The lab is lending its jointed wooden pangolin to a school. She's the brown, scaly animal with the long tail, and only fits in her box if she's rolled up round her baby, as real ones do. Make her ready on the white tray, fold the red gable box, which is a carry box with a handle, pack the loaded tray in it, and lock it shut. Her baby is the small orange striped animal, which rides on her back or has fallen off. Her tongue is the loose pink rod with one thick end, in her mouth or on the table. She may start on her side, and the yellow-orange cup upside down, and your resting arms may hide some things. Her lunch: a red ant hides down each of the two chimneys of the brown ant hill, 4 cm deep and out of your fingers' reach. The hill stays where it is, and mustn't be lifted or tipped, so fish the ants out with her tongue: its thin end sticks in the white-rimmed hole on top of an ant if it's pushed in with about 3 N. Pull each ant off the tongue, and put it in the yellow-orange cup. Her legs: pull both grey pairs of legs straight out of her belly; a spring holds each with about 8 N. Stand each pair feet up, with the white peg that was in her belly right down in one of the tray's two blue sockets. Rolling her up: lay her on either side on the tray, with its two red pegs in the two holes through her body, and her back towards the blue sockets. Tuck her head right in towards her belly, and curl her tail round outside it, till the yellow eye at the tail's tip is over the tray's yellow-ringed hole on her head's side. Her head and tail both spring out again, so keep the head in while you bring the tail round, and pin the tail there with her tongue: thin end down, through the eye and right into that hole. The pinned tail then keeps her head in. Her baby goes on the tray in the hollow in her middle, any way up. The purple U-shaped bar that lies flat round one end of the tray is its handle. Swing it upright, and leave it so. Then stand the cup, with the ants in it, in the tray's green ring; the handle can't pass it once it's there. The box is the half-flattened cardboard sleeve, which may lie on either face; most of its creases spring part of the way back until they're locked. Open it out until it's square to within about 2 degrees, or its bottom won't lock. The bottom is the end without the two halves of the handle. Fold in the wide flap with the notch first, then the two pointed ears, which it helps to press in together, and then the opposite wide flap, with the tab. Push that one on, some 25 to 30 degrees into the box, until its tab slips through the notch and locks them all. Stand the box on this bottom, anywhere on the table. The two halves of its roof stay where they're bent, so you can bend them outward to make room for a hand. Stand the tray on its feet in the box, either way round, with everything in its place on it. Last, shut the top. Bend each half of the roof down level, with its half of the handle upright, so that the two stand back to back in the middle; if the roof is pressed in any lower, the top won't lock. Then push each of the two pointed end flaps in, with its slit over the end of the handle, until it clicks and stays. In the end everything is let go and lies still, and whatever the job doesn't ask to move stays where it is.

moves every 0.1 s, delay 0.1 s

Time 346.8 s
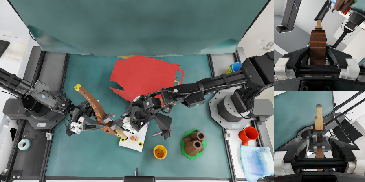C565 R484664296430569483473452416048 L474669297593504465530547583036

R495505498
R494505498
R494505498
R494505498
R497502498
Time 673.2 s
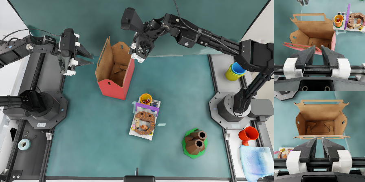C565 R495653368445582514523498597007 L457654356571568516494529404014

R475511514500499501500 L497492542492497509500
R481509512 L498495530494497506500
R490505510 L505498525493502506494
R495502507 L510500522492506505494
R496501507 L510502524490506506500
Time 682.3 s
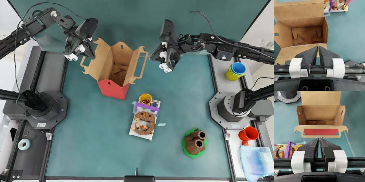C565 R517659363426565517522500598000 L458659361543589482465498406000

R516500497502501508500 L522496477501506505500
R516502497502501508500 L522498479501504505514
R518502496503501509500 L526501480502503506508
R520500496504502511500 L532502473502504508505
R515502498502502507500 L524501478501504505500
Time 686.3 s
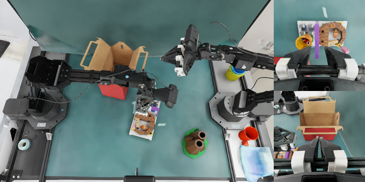C565 R527656361414546522524498597000 L512692323512599497473501404032

L501496502
L501497502
L501497502
L501497502
L501497502
L501497502
L501496502
L501497502
L501497501
L501497500
L501497500
L501505501
L502513502
L501512503
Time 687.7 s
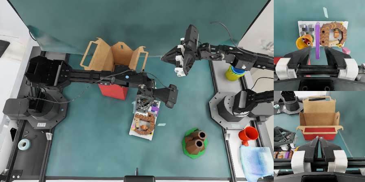C565 R527656361414546522524498597000 L512693323512599498473501404032

L500513503
L500513502
L500510502
L500509501
L500508501
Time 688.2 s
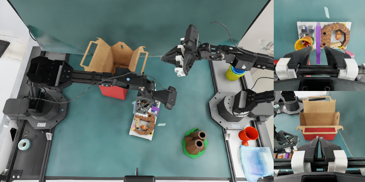C565 R527656361414546522524498597000 L512698324512599498472502404032

L500508501
L500508501
L500509501
L501509501
L500506501
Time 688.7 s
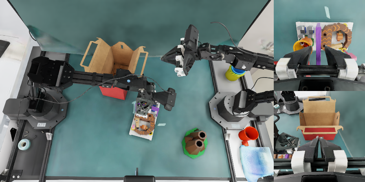C565 R527656361414546522524498597000 L512702324512599498473502404032

L500504501
hold
hold
hold
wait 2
L500499500500499499467
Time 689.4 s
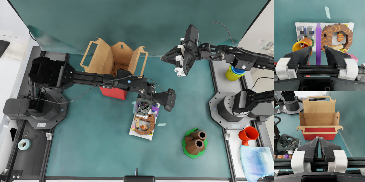C565 R527656361414546522524498597000 L513703324513599498472502404032

L500498500500499499467
L500497500500500500480
L499497500500500500490
L500496500500499499490
L500497500500500500490
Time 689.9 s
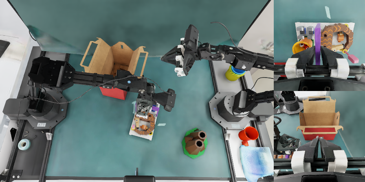C565 R527656361414546522524498597000 L513703324513599498472502404011

L499489499
L499482497
L500474495
L503468493
L502459489500500496490
L499452487500500495490
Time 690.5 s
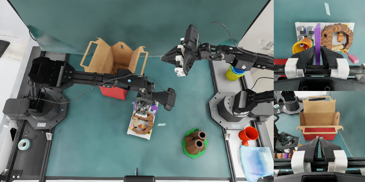C565 R527656361414546522524498597000 L511700324508600499473501404011

L494444481500500495490
L492436479499501494490
L490434478499501494490
L489434479499500494490
L487435481500500494490
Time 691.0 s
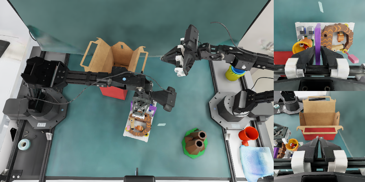C565 R527656361414546522524498597000 L507686318507600499473501404011

L485436483500501494490
L482436486499501494490
L480436490499500494490
L477438493499500494490
L476439496499500494490
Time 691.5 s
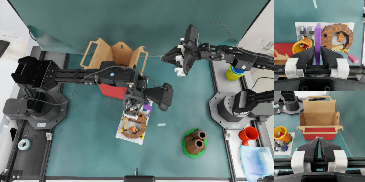C565 R527656361414546522524498597000 L501668313507600499473501404011

L474441498499500494490
L473442500499500494490
L473445507500500495490
L473450515500500495490
L478461526499500495490
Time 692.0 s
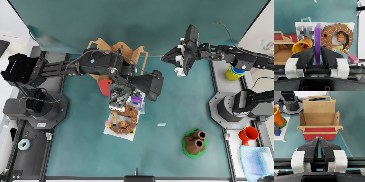C565 R527657361414546522524498597000 L491650315508600499473501404011

L483471538499499495490
L489479531499498495490
L490485531500498497490
L490489531
L491489522
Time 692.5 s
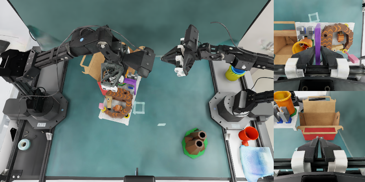C565 R527657361414546522524498597000 L487644328510599499474502403011

L490489528500499497490
L490490532500500497490
L491489525499500497490
L491490529500499497490
L490490531500500497490
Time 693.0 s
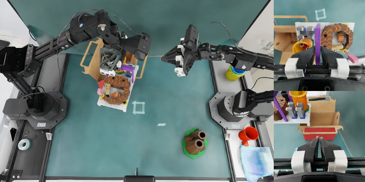C565 R527657361414546522524498597000 L485644341510599499474501403011

L491490523
L490489528500499497490
L491489530
L493489524
L494490528500498497490
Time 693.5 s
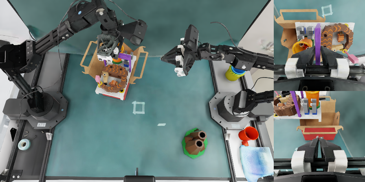C565 R527657361414546522524498597000 L482643354510599498474501403011

L495492532
L497494524
L496496527
L497496525
L497496525
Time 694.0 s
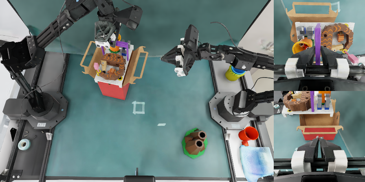C565 R527657361414546522524498597000 L479642367511599498475501403011

L498495517
L498497513
L500499509
L500500510
L500500508
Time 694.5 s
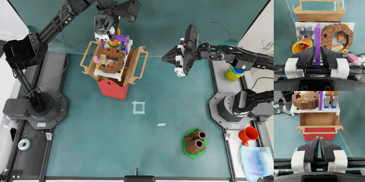C565 R527657361414546522524498597000 L478643374512599498475501403011

L500501507
L500502505
L500503505
L499503506
L499503506
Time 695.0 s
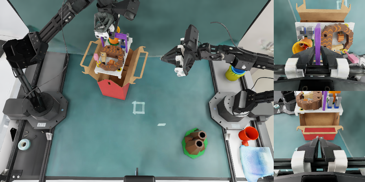C565 R527657361414546522524498597000 L477644378512599499475502403011

L500502504
hold
hold
hold
hold
hold
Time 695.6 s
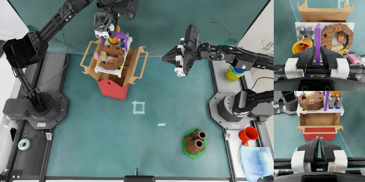C565 R527657361414546522524498597000 L477645379512599498476501403011

hold
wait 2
L500504499
L500508500
L498510499
L497508498
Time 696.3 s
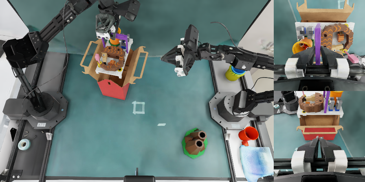C565 R527657361414546522524498597000 L478649379512599497475500403011

L496504497
L495501497503500498490
L495499497503501498490
L496499496502501498490
L496499496
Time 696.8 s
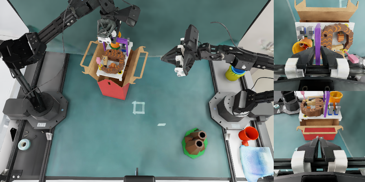C565 R527657361414546522524498597000 L478654380511599498475501403011

L496499496
L497496496
L497493496
L497491497
L497491497
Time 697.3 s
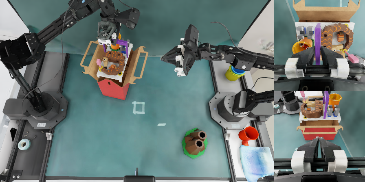C565 R527657361414546522524498597000 L478656379511599498475500403011

L497491497
L497491496
L497491496
L497491496
L498491496
L498491496
L497491496
L497491497
L497491497
L497491497
L498491496
L498491496
L497491497
L497491497
L497494497
L498497496
L498499496
L497500496
L497499496
L497499496
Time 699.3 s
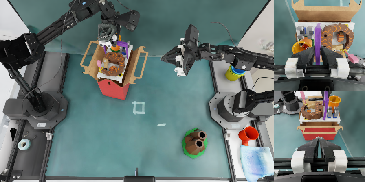C565 R527657361414546522524498597000 L477659379511599498475500403011

L497500496
L497500497
L497501497
L498501497
L498502497
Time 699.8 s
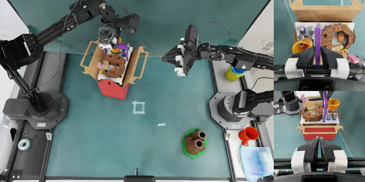C565 R527657361414546522524498597000 L477663379511599497475500403011

L498502497
L498502497
L497502497
L497501498
L498500497
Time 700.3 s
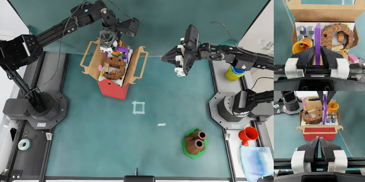C565 R527657361414546522524498597000 L477668379511599497475500403011

L498498497
L498498497
L498499497
L498499497
L498496497
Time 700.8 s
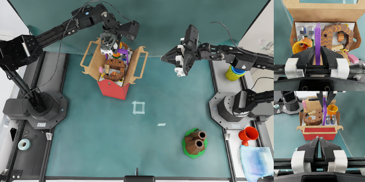C565 R527657361414546522524498597000 L477671379511599497475500403011

L498493497
L498491497
L498491497
L498491498
L498491498
L498491497
L499493498
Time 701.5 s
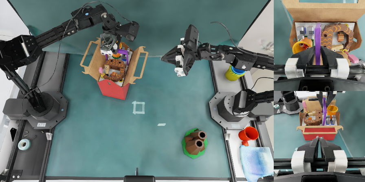C565 R527657361414546522524498597000 L477671379512599498475501403011

L499495499
L499495499
L499495499
L499495498
L499496498
L500498498
hold
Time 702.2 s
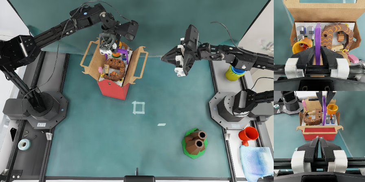C565 R527657361414546522524498597000 L477670379513599499475502403011

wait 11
L499509500
L500519500
L500526501
L501528500
L500529501
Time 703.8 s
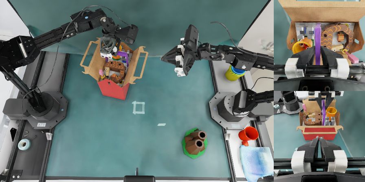C565 R527657361414547522524498597000 L476676378513599499475502403011

L500529500
L501529500
L501530500
L501531500
L501531500
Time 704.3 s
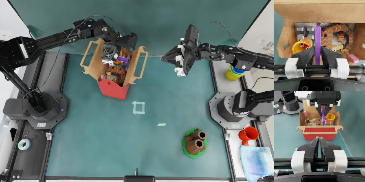C565 R527657361414547522524498597000 L476687379514599500475503403011

L501525500
L501524500
L500524499
L500520500
L500518500
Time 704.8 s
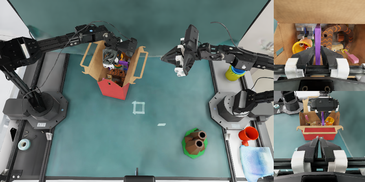C565 R527657361414547522524498597000 L476694379515599500475504403011

L501517500
L500515499
L500516499
L500517499
L500516500
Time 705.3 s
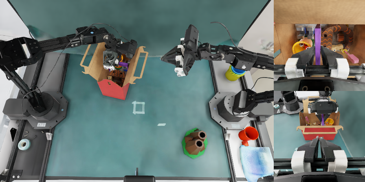C565 R527657361414547522524498597000 L476696378515599500475504403011

L500516499
L500517499
L500516499
L500513499
L500511499
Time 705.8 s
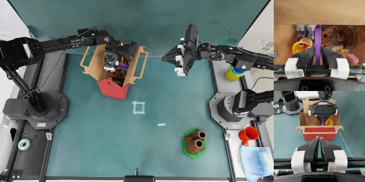C565 R527657361414547522524498597000 L476699378515599500475504403011

L500510499
L500510499
L500510499
L500509499
L500510499
L500510499
L500510499
L500510499
L500510499
L500510499
L500507500
L500506500
L500506500
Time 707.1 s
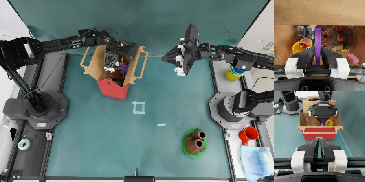C565 R527657361414547522524498597000 L476700378514599500475503403011

L500505500
L500506500
L500504500
L500504500
L500503500
L500503500
L500503500
L500503500
L500502500
hold
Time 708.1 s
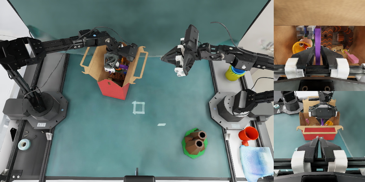C565 R527657361414547522524498597000 L476702378513599499475503403011

hold
L500502500
L500504500
L500505500
L500506500
L500506500
L500505500
L499505500
L499506500
L499506500
L499505500
L498505499
L499505500
L498505500
L498505500
L498505500
L499505499
L499505499
L499505499
L498505499
L498505499
L498505499
L498505499
L498502499500500501514
L498499499
L498499499500500501515
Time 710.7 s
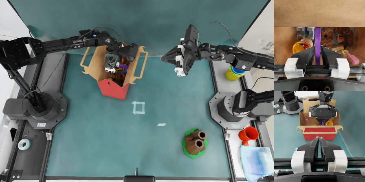C565 R527657361414547522524498597000 L477702378514599499474503403016

L498499499500500501506
L499499499
L499499499
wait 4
L500487500
L499475501
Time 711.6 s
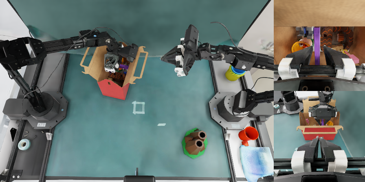C565 R527657361414547522524498597000 L476702378513599499474502403026

L501465501
L502459502
L501454502
L500451502
L498444502
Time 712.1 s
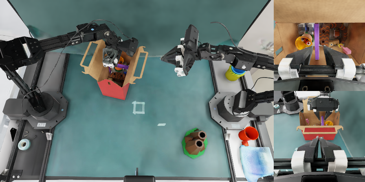C565 R527657361414547522524498597000 L476690378511599498474501404026

L495439503
L494435503501499498493
L492434504501499498493
L494455505502498498495
L496474505502498497500
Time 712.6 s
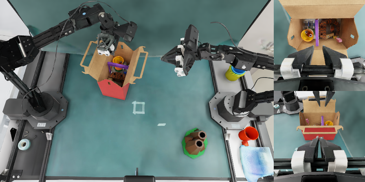C565 R527657361414547522524498597000 L474668378511599498473501404021

L498488503501498498500
L498491503
L498492503501499497500
L499492504501499497500
L499492504501499497500
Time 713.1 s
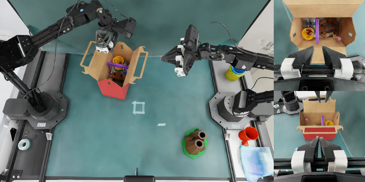C565 R527657361414547522524498597000 L474665378511599498474501404020

L498493503
L499493503
L499492502
L499492503
L498493503
L499492502
L498492503
L499492503
L498493503
L498493503
L499492503
L486489503496503493500
L473485504491507488500
L463483505489508484492
L461484506489506482492
L462486503490505480492
L464488501491504479500
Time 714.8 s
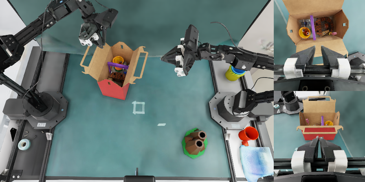C565 R527657361414547522524498597000 L462661379528595483462494408012

L465492502492501477500
L467496503492500477500
L469502504493497477500
L471506504493495477500
L474510505493493477500
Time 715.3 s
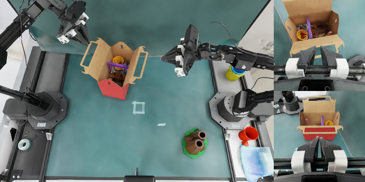C565 R527657361414547522524498597000 L447659381555579472458498409009

L475512506493491478500
R491512503500503502500 L480513505493491480500
R483524506500505503500 L485511505494491482500
R479532506500505503500 L488510504495492485500
R480537503502503507500 L489513504495491484491
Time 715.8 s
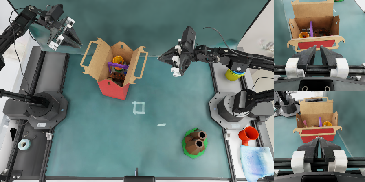C565 R524660363414544526529500596000 L438665382577558474467501405009

R483540502504502511500 L488517504495491481491
R489530500503501509500 L491514504495493485500
R494529498504499511500 L495523504494495484500
R495534496506498513500 L499532501492498481500
R498528496505499510500 L499526501493498485500
